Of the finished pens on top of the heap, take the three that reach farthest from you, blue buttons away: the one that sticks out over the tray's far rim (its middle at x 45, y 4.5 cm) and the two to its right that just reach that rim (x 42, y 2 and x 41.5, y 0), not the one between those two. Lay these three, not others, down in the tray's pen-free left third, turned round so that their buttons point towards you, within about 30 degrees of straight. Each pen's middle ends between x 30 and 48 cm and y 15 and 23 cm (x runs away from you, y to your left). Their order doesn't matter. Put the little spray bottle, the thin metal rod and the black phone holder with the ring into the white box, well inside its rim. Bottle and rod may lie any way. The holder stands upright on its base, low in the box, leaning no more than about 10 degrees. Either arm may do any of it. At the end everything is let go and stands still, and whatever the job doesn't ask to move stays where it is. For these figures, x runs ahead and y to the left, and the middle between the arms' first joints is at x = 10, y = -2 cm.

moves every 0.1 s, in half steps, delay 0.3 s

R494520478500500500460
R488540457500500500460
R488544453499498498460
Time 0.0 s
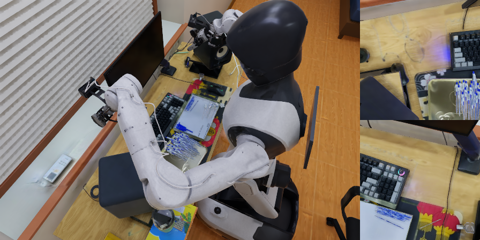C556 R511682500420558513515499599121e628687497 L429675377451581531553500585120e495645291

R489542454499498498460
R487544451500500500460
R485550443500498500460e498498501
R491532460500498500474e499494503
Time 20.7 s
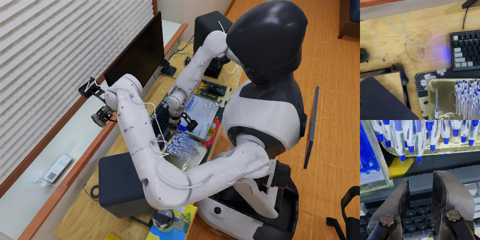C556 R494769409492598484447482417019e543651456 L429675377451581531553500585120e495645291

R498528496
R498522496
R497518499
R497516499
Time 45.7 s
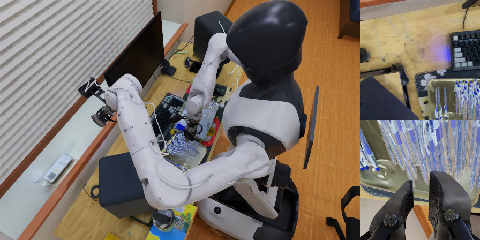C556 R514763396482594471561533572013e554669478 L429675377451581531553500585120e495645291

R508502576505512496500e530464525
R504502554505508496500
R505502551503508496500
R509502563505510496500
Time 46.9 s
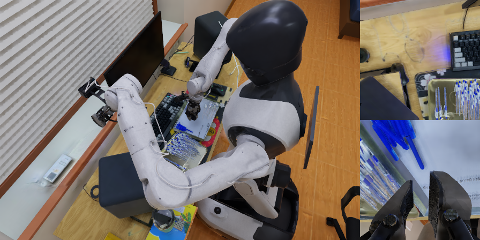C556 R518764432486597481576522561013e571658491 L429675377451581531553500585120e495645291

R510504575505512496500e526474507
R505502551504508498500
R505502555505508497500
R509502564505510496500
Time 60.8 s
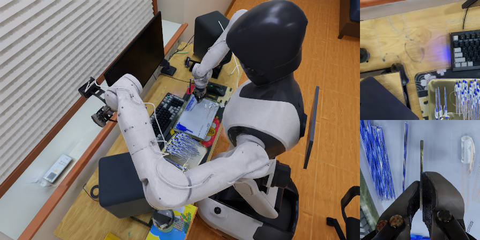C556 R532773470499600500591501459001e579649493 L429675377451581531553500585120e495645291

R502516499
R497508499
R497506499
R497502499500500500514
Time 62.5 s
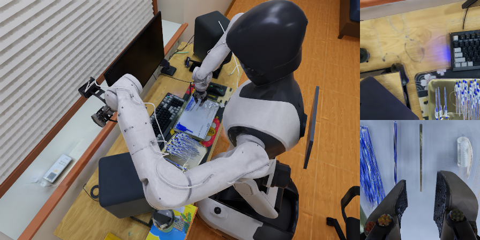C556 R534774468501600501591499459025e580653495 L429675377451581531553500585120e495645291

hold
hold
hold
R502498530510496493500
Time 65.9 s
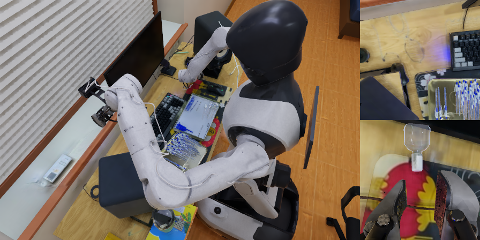C556 R535767525534565568594473479026e558661482 L429675377451581531553500585120e495645291

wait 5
R505518506
R509536513
R512528510
R512524512
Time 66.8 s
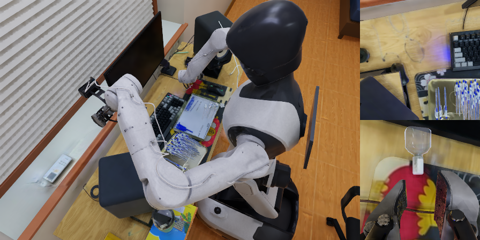C556 R535768525534564569594473480026e557661480 L429675377451581531553500585120e495645291

R510524515
R513524514e493514495
R511520513e491510491
R503510510
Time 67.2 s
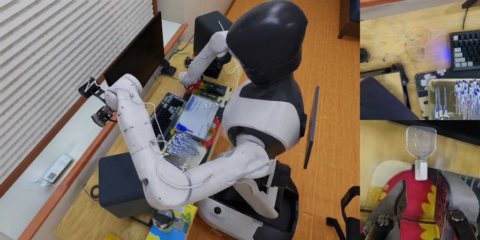C556 R536774528533564569594473480026e556666481 L429675377451581531553500585120e495645291

R504508507
R504508507
R505510506
R506510508
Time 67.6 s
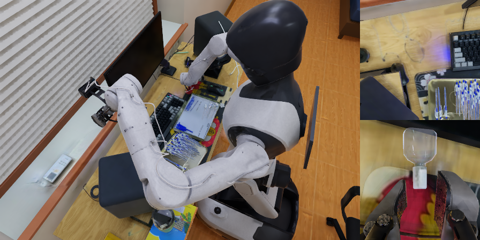C556 R538777530534564569594472479026e555668480 L429675377451581531553500585120e495645291

R505508506e491502491
R505506506e490498489
R501502506
R502502504
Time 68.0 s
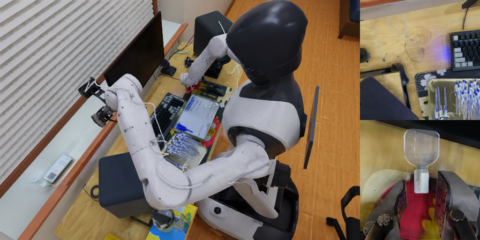C556 R538779531534564569594473480026e555670480 L429675377451581531553500585120e495645291

hold
hold
hold
hold
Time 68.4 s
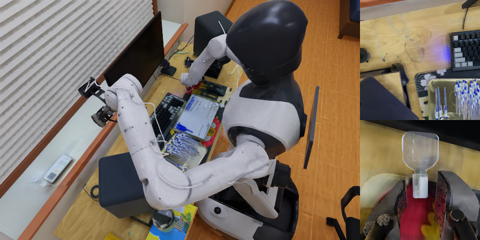C556 R539780532534564569594472479026e554670479 L429675377451581531553500585120e495645291

R500500500500500500494
R500500500500500500494
R500500500500500500487
R500500500500500500488
R500500500500500500490
R500500500500500500492
R500500500500500500495
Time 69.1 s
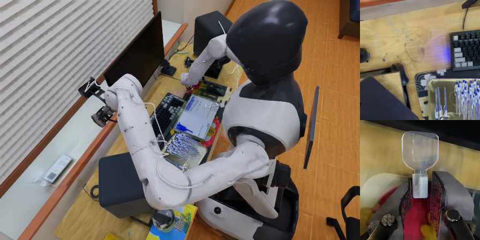C556 R539780532534564569594472479015e554670479 L429675377451581531553500585120e495645291

R500500500500500500495
R499492498500500500504
R498486496
R490464485
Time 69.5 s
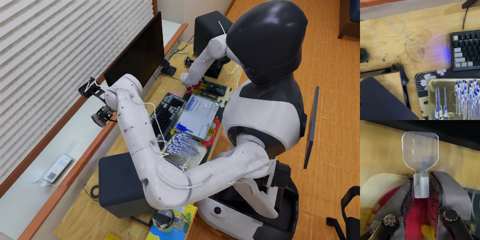C556 R539780532534564569594472479013e554669479 L429675377451581531553500585120e495645291

R484446472
R477436467
R476436465
R483460479
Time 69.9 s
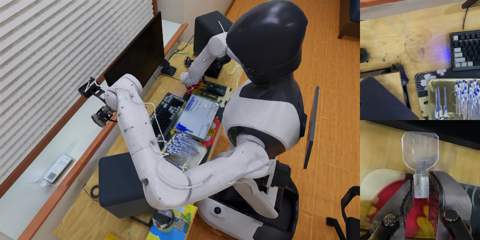C556 R538776529535564569594472479013e554666478 L429675377451581531553500585120e495645291

R490486494
hold
hold
R496496469496496502500
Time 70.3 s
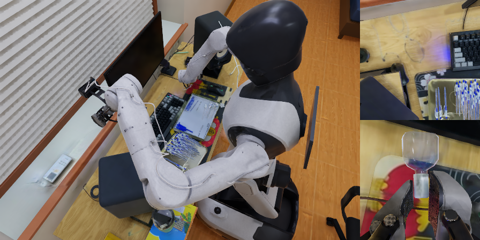C556 R535766524534564569594473479013e554657476 L429675377451581531553500585120e495645291

R491494440495492504500
R485492443495492504500
R486492444495492504500
R484490436495490504500
R484490427494488505500
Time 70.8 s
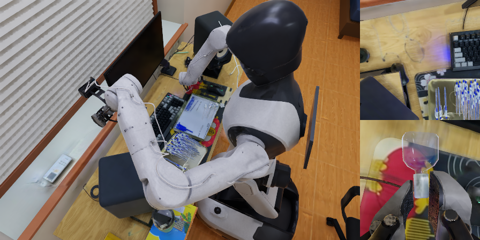C556 R534766517531566569595474483013e553655475 L429675377451581531553500585120e495645291

R490494456497494504500
R490494456497494504500e504496503
R486494440495492504500e504496503
R485498425492490506500
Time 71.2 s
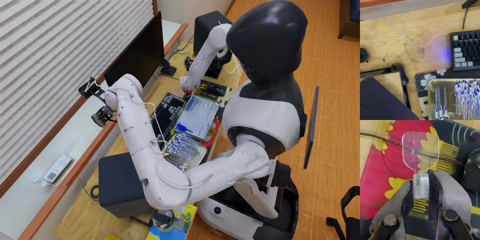C556 R531765504524569568597476490013e552651472 L429675377451581531553500585120e495645291

R490496456497494504500
R490496456496492502500
R487498442495490504500e496502495
R484498426494490505500e494504492
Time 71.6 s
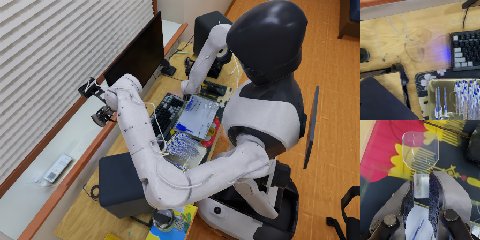C556 R529764494519572567598479495013e552650471 L429675377451581531553500585120e495645291

R492502453495494503500
R493502454497494504500
R491502440495492504500
R487504424493488504500
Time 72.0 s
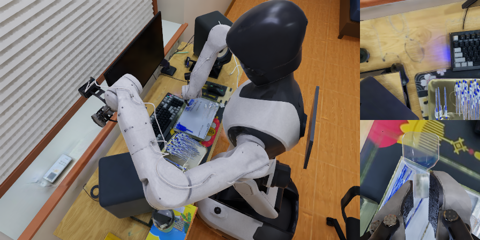C556 R527764483513574566598482501013e550650469 L429675377451581531553500585120e495645291

R491502455497494504500
R493504454497494504500
R490504438495492504500
R487504424493488504500
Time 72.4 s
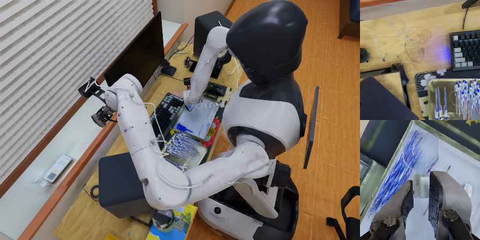C556 R524764470506576564599485507013e548650465 L429675377451581531553500585120e495645291

R493502454496492502500
R493504454497494504500
R490504438495492504500
R487506424495488503500
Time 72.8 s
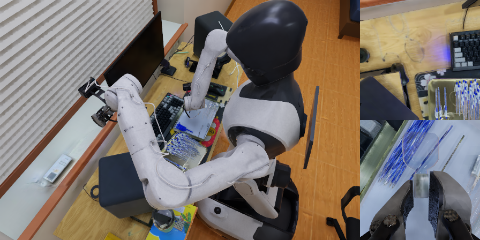C556 R522765460501578562598488513013e545651461 L429675377451581531553500585120e495645291

R493504454496492502500
R494524465497496504500
R491544460497496504500
R497536466
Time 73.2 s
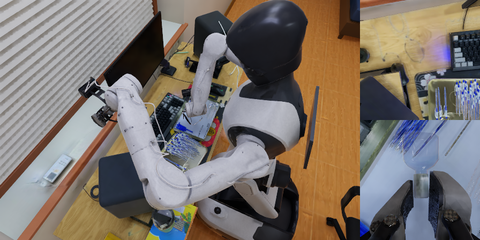C556 R520766449496580560598491519013e542653456 L429675377451581531553500585120e495645291

R499530485
R498532496
R502526499
R502514499
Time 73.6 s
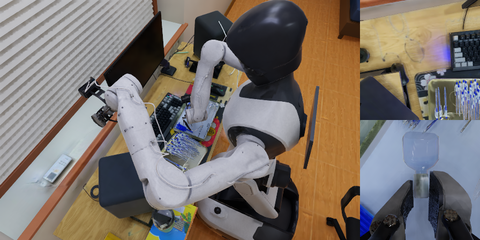C556 R519772442493581559597493521013e540658452 L429675377451581531553500585120e495645291

R500506500500498500514
R500504500500498500513
R500502500500500500509
hold
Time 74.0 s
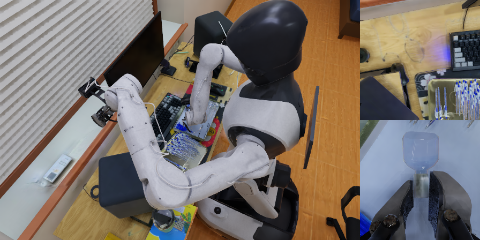C556 R519776442493581559597493522017e539662451 L429675377451581531553500585120e495645291

hold
hold
hold
R500492500
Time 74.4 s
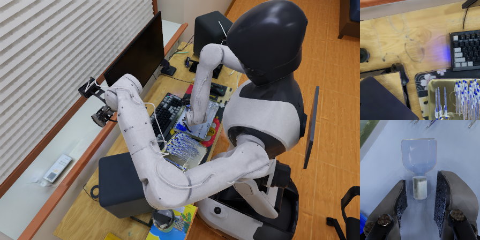C556 R519776442493581559597493522025e539661451 L429675377451581531553500585120e495645291

R500484500
R497464499
R498450501
R496444502
R496444502
R495466503
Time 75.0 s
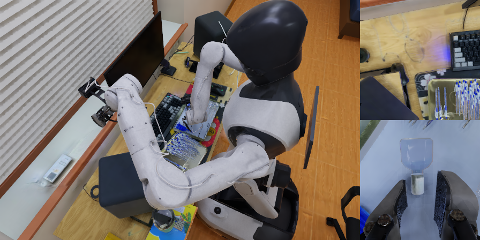C556 R520772442493581559597492522025e540658451 L429675377451581531553500585120e495645291

R495488503
hold
hold
hold
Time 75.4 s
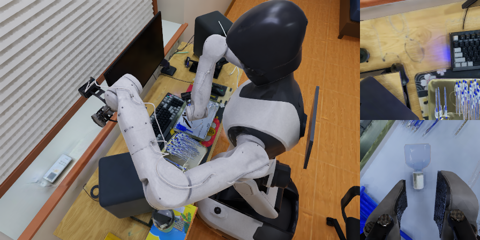C556 R519764442493581559597493522025e542651454 L429675377451581531553500585120e495645291

hold
R511472537493500499500
R523446573486500498500
R527432596485502501500
R529432595482502500500
R531430594481504498500
R529430595482504500500e641466596
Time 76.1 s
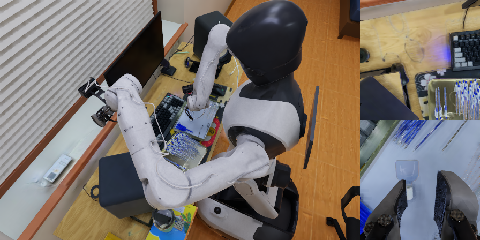C556 R523756454493585552597494523025e554643467 L429675377451581531553500585120e495645291

R528432593485504501500e645482582
R528436589482504500500
R522444576485504501500
R517454563487506502500e584470503
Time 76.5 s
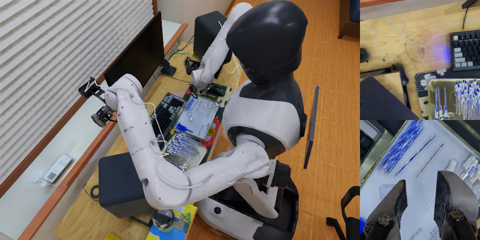C556 R528743471495591542597494524025e575634483 L429675377451581531553500585120e495645291

R508474534492502502500e537462484
R502484521
hold
hold
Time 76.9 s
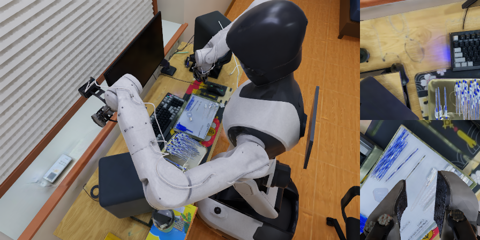C556 R533734484496595532597496524025e596633491 L429675377451581531553500585120e495645291

hold
L501506502e499500503
L509522509497502495500e497498508
L518544518495504485500e493496517
L526564525492504479500e491494527
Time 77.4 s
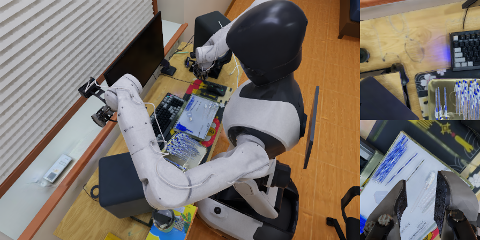C556 R533733485496595532597496524025e598631490 L429675377451581531553500585120e495645291

L530580525490504476500e489494532
L539594525489502472500e488492539
L545604523487500469500e489490546
L548610516483500466500e488490553
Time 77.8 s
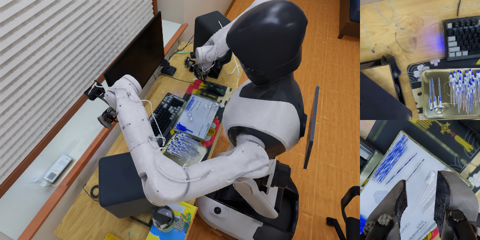C556 R533733485496595532597496524025e598631490 L433685382462588529556497583120e494644295

L548610507481496467500e489490559
L547608499480492468500e492490562
L542604490479488470500e494490565
L534596483480484474500e497492566
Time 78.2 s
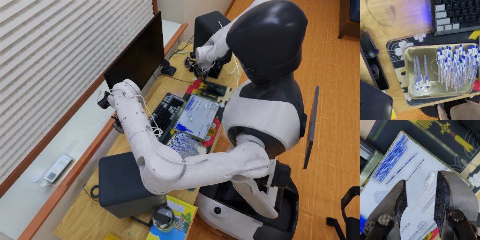C556 R533733485496595532597496524025e598631490 L444707386485597521554491583120e491642305

L524586477480482477500e500492569
L513574471479478484500e504492572
L498562470479476490500e508492570
L485548469480476496500e511494568
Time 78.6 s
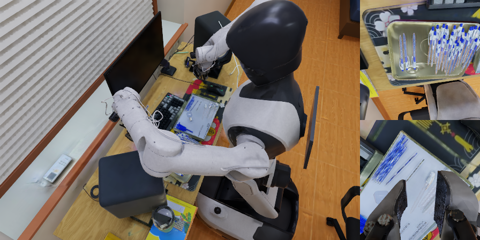C556 R533733485496595532597496524025e598631490 L454727385507599508544490589120e490640318

L471536472483474502500e513494567
L461522475486474507500e517494565
L449510478488478512500e518494560
L442498486490480516500e521496556
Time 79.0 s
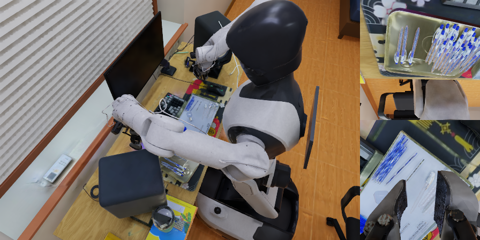C556 R533733485496595532597496524025e598631490 L455740381515599497526499597120e492639332

L437488491492482520500e521498552
L438478497494484521500e521496548
L441472502497486521500e521496543
L444470508499490521500e520498537
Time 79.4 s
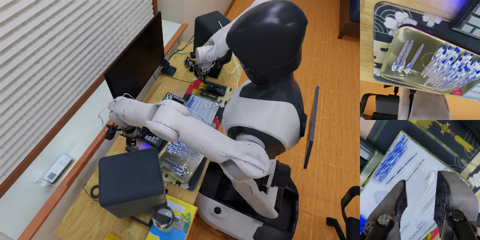C556 R533733485496595532597496524025e598631490 L444741378507599493507507599120e496638345

L453470510500494518500e517500530
L461472510499496516500e514500524
L471478510499496512500e512500519
L483486506499498507500e507500510
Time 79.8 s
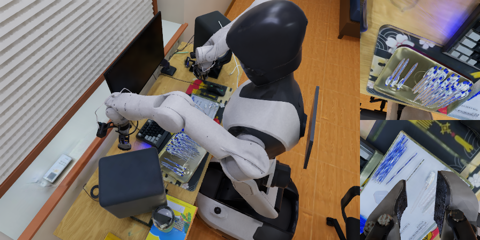C556 R533733485496595532597496524025e598631490 L434736380495600493498507600120e500638353

L491494500e502500504
L497498499
hold
hold
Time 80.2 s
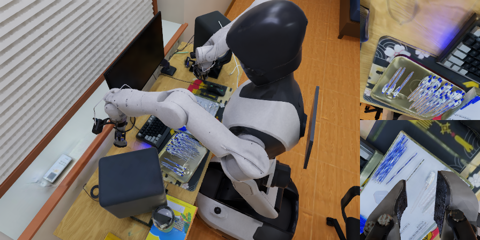C556 R533733485496595532597496524025e598631490 L430733381490599492496507600120e502638355

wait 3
L488504484496486506460
L475510468492472511460
L473514458490466512463
L471516459488466512482
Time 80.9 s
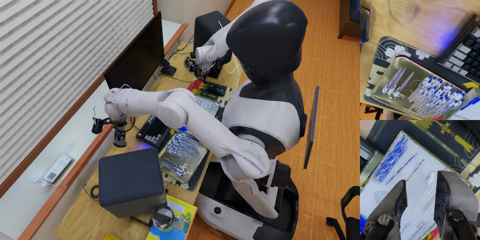C556 R533733485496595532597496524025e598631490 L429733380488599491491508599108e501639355

L471514459488468512493
L472514460491468513500
L472514460491466513500
L471514459490466512500
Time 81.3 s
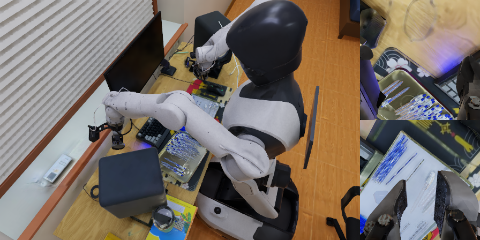C556 R533733485496595532597496524025e598631490 L423736371483596479466515593071e500643356

L471516459490468512500
L470516457489468514500
L471516459484480517500e511564537
L467510456471494519500
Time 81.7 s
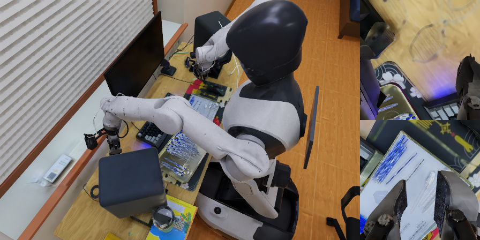C556 R533733485496595532597496524025e598631490 L418737364481593468445517582071e498649356

L467508456467504519500
L467508456463512520500
L477514462469512518500
L481520465469510515500
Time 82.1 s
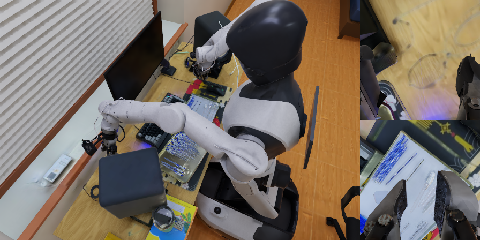C556 R533733485496595532597496524025e598631490 L413740356475586455434519572071e500661361

L483524466468510516500
L482524469468512516500
L484532468473518504500
L484536463477524494500
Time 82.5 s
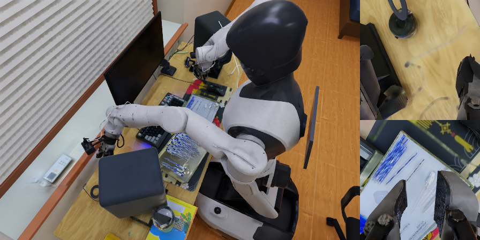C556 R533733485496595532597496524025e598631490 L406743347458565437436528572071e502670364

L489538463481524489500
L493536468484520490500
L496532478488516493500
L499520485491510495500
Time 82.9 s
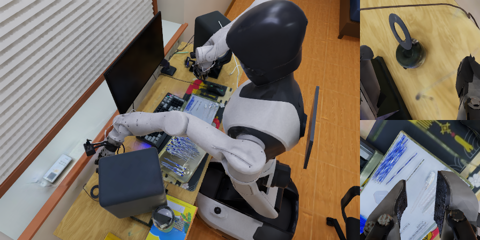C556 R533733485496595532597496524025e598631490 L403748342448555434447539575071e504678365

L500516487493508495500
L497516490494508496500
L498518487494506496500
L498516487494506496500
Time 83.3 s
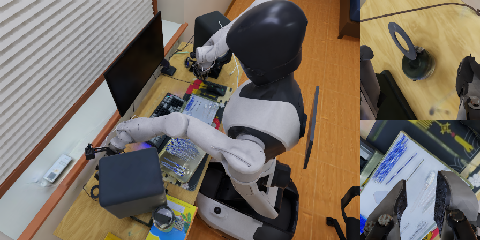C556 R533733485496595532597496524025e598631490 L401753337444552436457548576071e504680365

L496512488496506495500
L497512490496508495500
L497512486495506498500
L502510490
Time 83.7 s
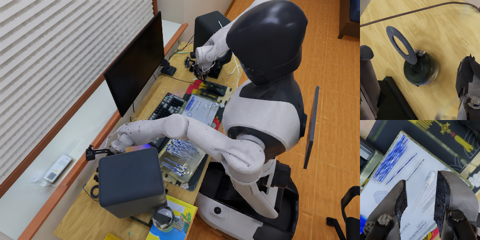C556 R533733485496595532597496524025e598631490 L401755336442551437462552576071e504682364

L503506496
hold
hold
hold
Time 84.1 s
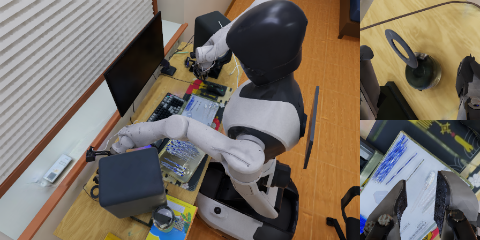C556 R533733485496595532597496524025e598631490 L400757334440549437465555576071e504683364

hold
L495510489
L489520478
L489524472
L490520476
L493514481
